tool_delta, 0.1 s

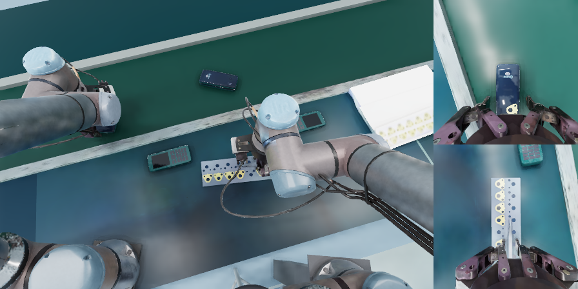R 105 726 248, 0 100 0, -10 0 99, 27. L -423 744 401, 0 100 -1, 6 1 100, 88. Camera 748, -3 92 39, 100 3 0

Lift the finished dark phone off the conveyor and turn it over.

R500499492500500500506 L500499502500500500460
